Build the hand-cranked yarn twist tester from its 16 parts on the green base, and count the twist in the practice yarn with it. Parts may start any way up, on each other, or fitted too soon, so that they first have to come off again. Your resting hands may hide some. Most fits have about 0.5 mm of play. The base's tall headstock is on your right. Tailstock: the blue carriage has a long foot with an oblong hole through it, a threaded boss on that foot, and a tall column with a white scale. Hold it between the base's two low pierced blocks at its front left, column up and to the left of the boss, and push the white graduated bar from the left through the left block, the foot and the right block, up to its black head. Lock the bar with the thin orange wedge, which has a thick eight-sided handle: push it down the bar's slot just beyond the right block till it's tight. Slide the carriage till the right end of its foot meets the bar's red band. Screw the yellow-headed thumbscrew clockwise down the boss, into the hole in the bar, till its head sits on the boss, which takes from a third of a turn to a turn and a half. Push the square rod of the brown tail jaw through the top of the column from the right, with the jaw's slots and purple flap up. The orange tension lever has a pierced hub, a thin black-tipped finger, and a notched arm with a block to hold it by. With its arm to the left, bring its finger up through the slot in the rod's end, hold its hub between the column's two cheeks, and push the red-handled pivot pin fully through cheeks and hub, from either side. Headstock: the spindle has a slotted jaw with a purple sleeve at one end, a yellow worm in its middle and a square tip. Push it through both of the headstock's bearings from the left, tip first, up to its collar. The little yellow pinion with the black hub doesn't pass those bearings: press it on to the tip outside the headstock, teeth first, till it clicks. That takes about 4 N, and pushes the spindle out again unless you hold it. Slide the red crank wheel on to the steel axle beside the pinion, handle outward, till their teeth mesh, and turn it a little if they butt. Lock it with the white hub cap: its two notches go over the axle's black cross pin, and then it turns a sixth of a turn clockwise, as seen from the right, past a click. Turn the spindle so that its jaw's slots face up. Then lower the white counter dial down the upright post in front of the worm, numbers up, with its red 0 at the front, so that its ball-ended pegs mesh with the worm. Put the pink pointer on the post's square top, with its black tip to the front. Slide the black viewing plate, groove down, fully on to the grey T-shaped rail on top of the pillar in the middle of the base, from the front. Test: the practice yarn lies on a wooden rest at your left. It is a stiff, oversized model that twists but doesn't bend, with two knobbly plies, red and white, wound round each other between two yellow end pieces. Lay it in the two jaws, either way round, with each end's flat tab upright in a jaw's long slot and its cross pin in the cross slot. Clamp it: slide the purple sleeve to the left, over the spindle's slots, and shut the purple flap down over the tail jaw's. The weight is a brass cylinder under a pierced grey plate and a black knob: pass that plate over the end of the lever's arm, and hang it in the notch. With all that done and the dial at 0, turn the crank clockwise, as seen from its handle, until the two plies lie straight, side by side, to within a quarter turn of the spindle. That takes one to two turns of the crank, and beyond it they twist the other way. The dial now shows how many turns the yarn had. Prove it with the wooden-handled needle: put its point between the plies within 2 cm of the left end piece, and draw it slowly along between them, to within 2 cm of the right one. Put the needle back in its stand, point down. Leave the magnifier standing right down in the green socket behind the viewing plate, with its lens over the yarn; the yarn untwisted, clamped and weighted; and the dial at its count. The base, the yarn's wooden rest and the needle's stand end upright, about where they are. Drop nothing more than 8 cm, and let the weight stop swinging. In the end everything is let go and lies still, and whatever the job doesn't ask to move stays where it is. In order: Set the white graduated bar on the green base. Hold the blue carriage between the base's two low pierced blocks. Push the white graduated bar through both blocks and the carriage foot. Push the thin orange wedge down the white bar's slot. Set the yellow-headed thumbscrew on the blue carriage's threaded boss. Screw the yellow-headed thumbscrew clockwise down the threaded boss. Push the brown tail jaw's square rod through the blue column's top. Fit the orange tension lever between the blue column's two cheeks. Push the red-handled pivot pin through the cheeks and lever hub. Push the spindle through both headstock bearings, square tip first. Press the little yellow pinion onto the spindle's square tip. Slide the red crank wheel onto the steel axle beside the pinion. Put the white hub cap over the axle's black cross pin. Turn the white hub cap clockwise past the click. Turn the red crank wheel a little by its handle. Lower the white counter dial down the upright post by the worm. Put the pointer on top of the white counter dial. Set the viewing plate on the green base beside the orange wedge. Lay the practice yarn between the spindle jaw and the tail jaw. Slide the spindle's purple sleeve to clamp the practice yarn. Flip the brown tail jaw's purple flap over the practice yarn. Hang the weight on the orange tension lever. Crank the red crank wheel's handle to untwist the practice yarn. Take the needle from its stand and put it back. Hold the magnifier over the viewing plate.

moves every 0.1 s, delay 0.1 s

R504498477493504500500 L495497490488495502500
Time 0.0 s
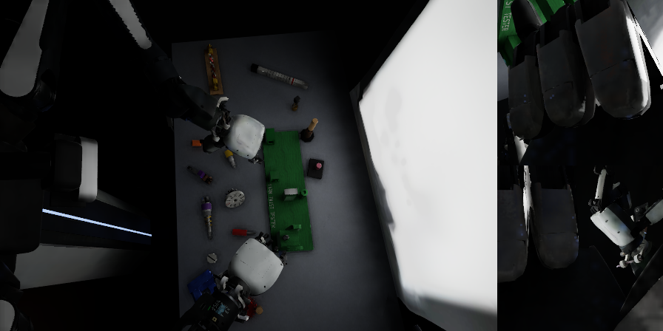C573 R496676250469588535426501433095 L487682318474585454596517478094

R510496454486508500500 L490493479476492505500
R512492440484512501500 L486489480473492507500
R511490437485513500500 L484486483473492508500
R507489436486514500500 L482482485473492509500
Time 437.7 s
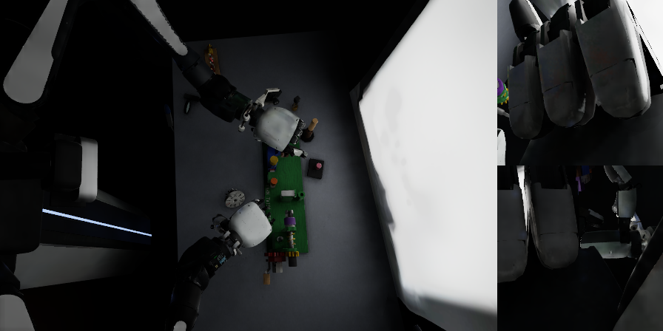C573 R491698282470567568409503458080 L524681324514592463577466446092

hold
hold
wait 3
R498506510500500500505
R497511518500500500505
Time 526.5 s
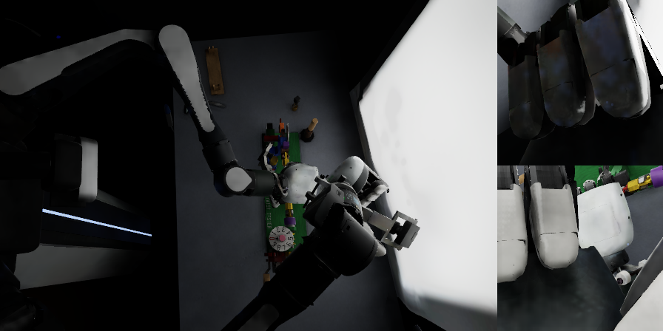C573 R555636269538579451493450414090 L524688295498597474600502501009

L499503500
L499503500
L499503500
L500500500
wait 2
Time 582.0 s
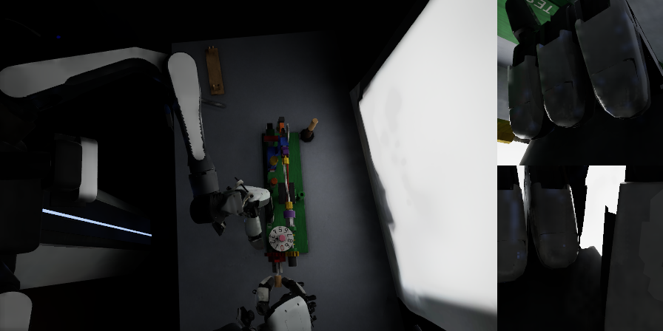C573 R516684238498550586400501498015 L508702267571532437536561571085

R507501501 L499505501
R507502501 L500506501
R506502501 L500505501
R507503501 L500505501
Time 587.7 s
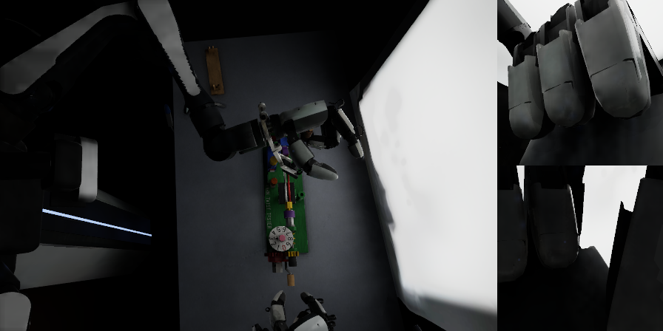C573 R524680230499551586400500498034 L540619290543446428575477562040

L488460498515510471500
L484474494519511474500
L482483493522510476500
L482497493524510479500
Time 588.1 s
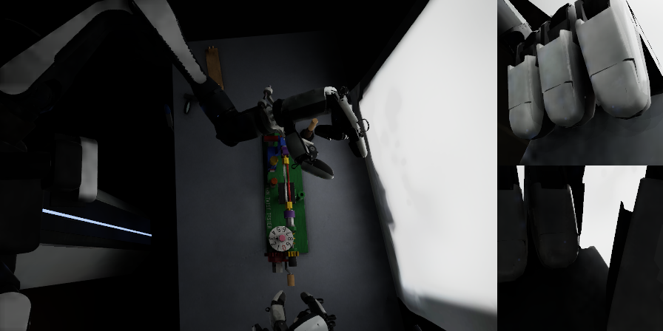C573 R524680230499551586400500498034 L533605285508455411568437538040

L483507493526510481500
L488523496529509485500
L491532500530507487500
L498543507532505489500
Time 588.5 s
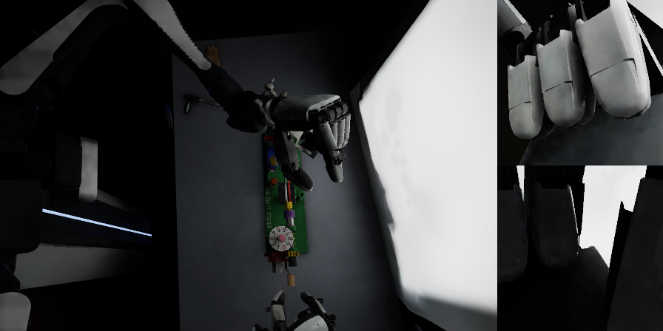C573 R524680230499551586400500498034 L526612280485491402554416499040

L502550512533504491500
L509556522533501495500
L513558528532499497500
L517556536531497497500
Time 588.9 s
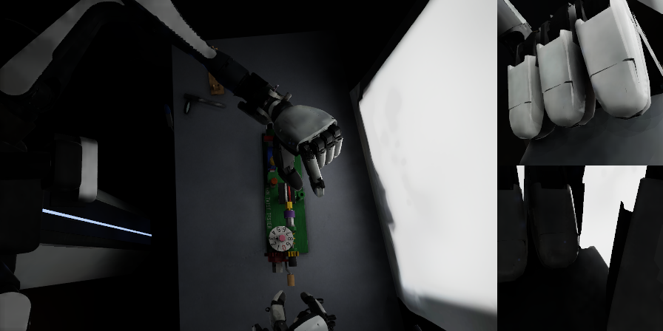C573 R524681230499551586400500498034 L526634283479537410546422457040

L518553540530496498500
L520549545528494499500
L521547547526493500500
L521543551525493501500
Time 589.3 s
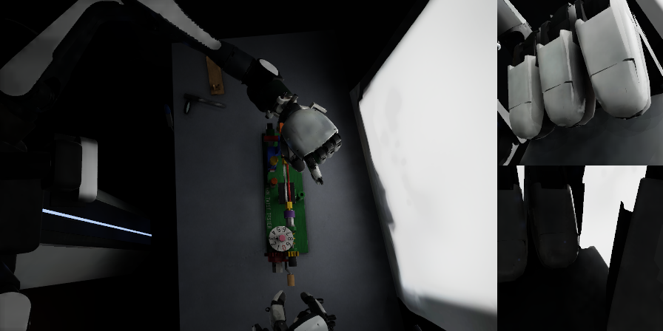C573 R524681230499551586400500498034 L534659300484574434551449430040

L521540553524492501500
L522535555523491500500
L520533555522491500500
L520530557522490500500
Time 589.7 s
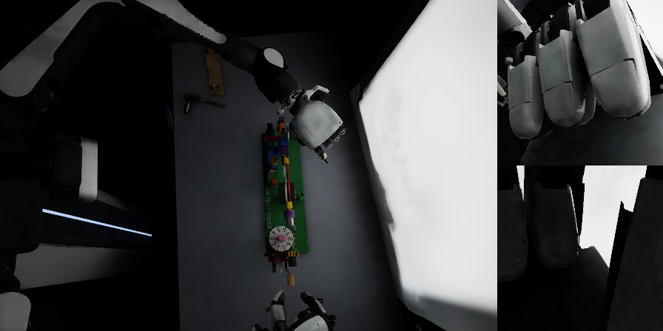C573 R524681230499551586400500498034 L541673319488590457560472425040

L520528559522489500500
L520525560522488500500
L520523561521488500500
L512512536512493499500
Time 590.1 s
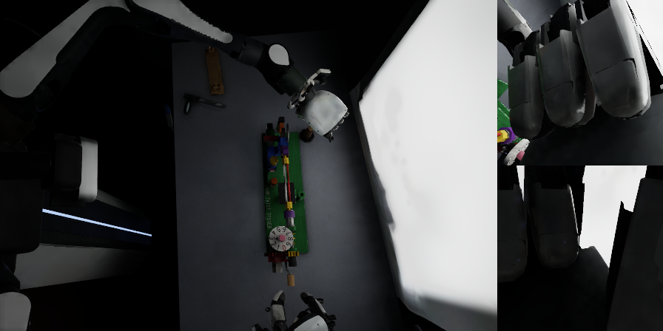C573 R524681230499551586400500498034 L549685343492599485573496431040

L505503511504498499500
L500498496
L499498494
L500497496
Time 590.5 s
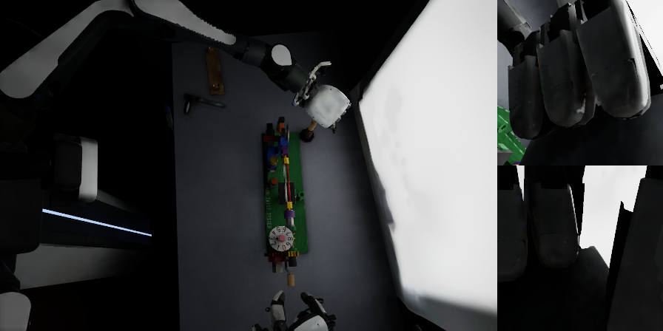C573 R524681230499551586400500498034 L551688351493599493577501436040

L499497496
L500497498
L500499499
hold
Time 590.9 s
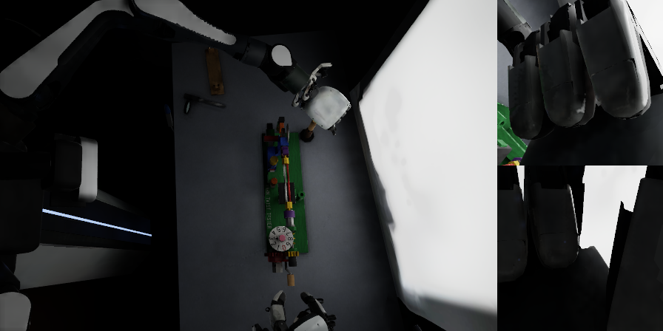C573 R524681230499551586400500498034 L551687349493599492576500435040

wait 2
L492503493
L486505488501500500500
L485506487
L491509493
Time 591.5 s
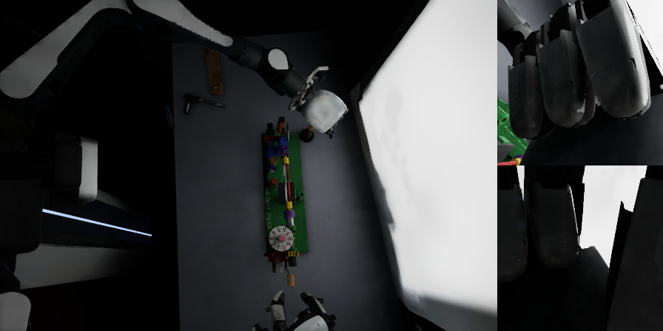C573 R524681230499551586400500498034 L548688346493600493575500434040

L496512499
L498513502
L499511502
L499509499
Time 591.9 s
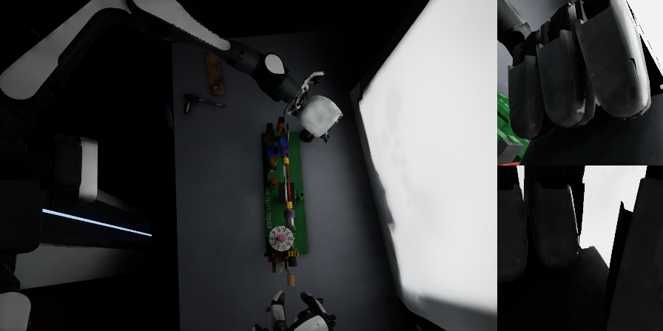C573 R524681230499551586400500498034 L547692345494600493575500434040

L499508499
L499508499
L499508499
L499508499
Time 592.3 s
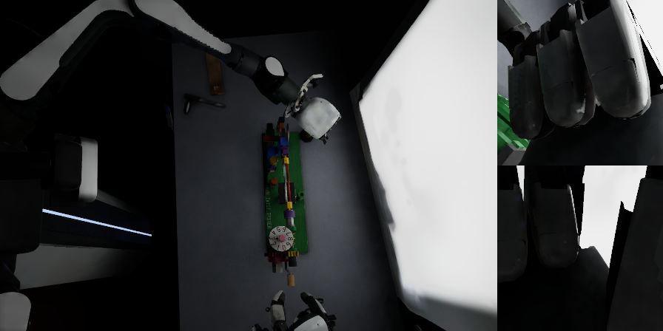C573 R524681230499551586400500498034 L546694346494600493576500435040

L500505498
L500503499
hold
hold
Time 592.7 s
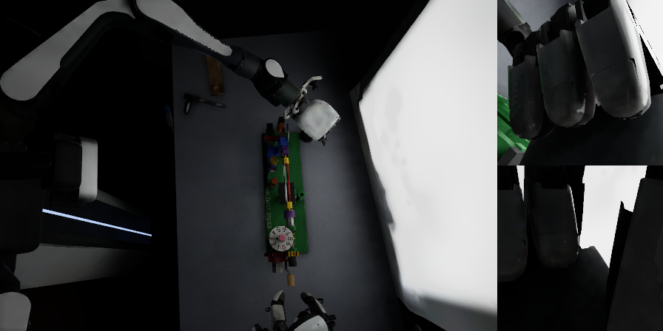C573 R524681230499551586400500498034 L546696345493600493576500435040

hold
L500501500500500501461
L500501500500501501461
L501500500501501500478
L500500499500500500490
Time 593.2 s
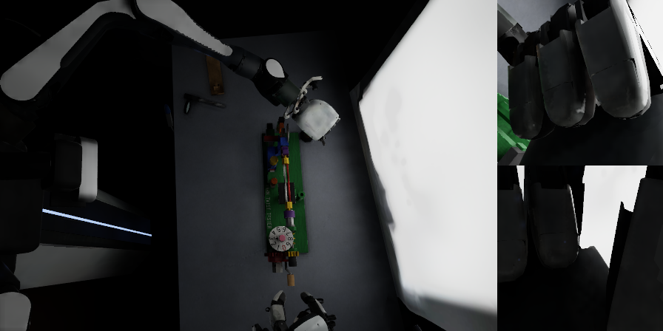C573 R524681230499551586400500498034 L546696345492599493575501434014

L500500499500500500490
L500500500500500500490
hold
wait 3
R504492509491493497540 L501487501
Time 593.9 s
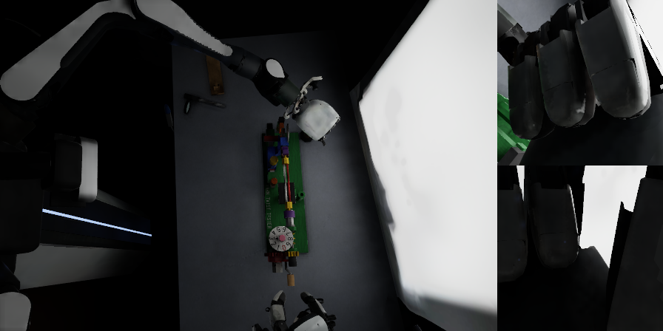C573 R524681230499551586400500498034 L546696345493599493575501434014

R508485519482486495540 L502475502
R511479524482484495540 L504464504
R513479523483483495535 L505462507
R513480520484482495526 L494459492502509497490
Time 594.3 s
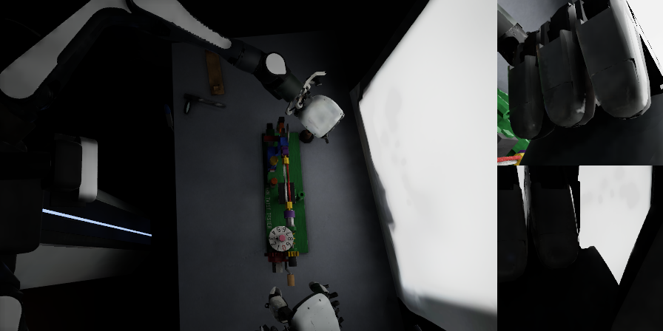C573 R526678234487573567402503478071 L547688344491599492575501434014

R512481520484480495516 L484455475502518496490
R513479518484480493510 L473459459501527496490
R513477517485480492507 L470464454501530496490
R514475517486479492505 L467470451500531497490
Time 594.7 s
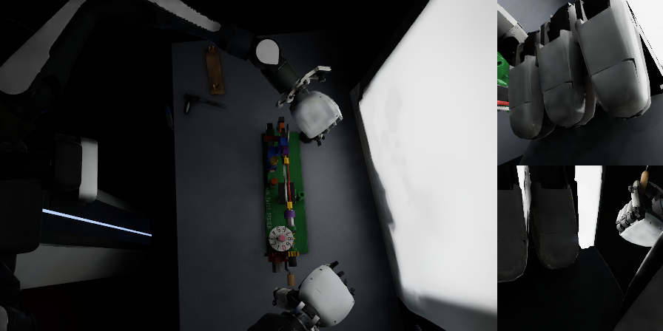C573 R529673239479589540413501451087 L540672334494600496556500417014

R514475516486478492505 L467472451501532496490
R516478515486478492500 L467477452501531496490
R517482516485478493500 L467483451501532497490
R511489512492488496500 L477501466500520499490
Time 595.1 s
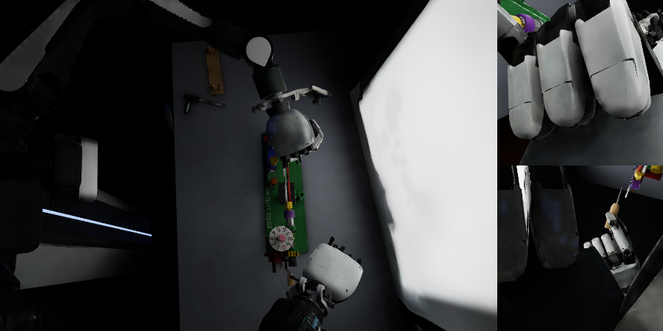C573 R535665242482598512432496427089 L528663315499600500516500401014

R504495510499496500500 L487517481500509500490
R501499504 L494517494
L497508499
R502499499
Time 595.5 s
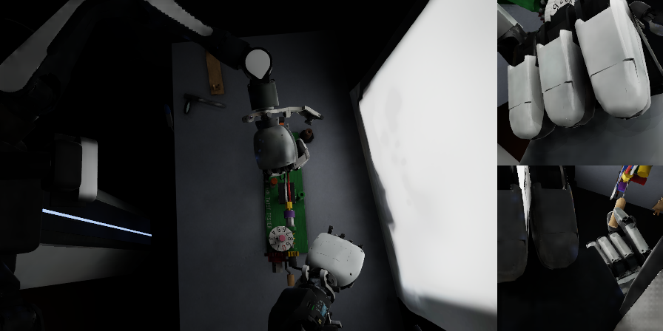C573 R536664245483598506438494422089 L523666308499600501502501400014

hold
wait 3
L501502500
L501504500
L501505500
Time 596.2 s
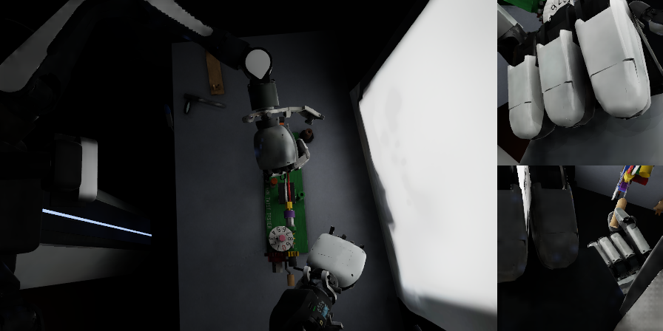C573 R537663245483598506438494422089 L523666308500600500502500400014

L500506501
L500504500
L500503500
hold
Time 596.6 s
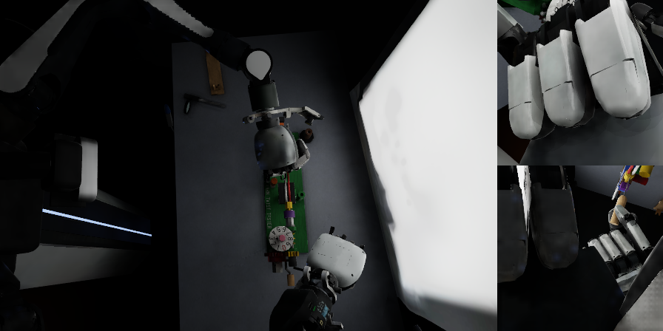C573 R537663245483598506438494422089 L524667308500600500502500400014

hold
hold
L499503500
L499505500
L500506500
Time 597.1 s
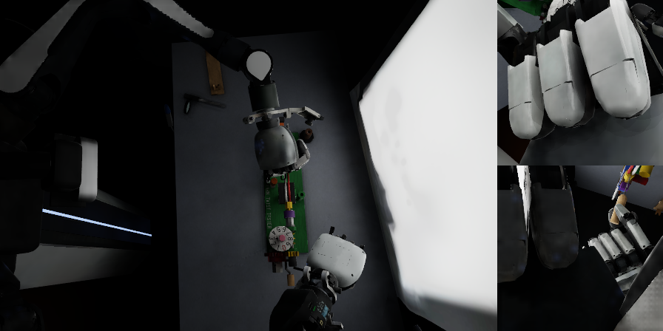C573 R537663245483598506438494422089 L524668308500600500502500400014

L500506500
L500506500
L500506500
L500506500
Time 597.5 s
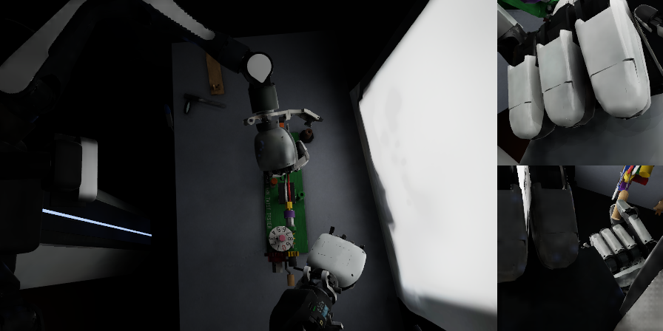C573 R537663245483598506438494422089 L524670308500600500502500400014

L500506500
L499503500
hold
hold
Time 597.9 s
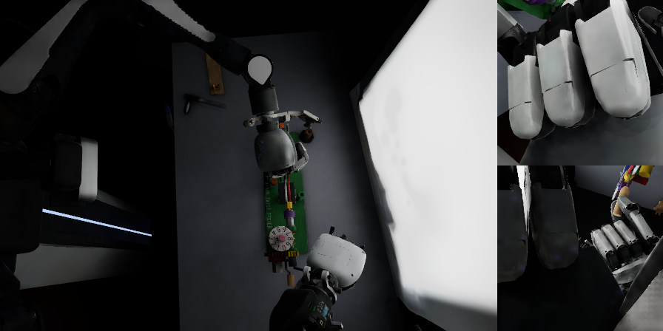C573 R537663245483598506438494422089 L524672308500600500502500400014

hold
L500500498
L500500495
L500500492
L500500491
L500500491
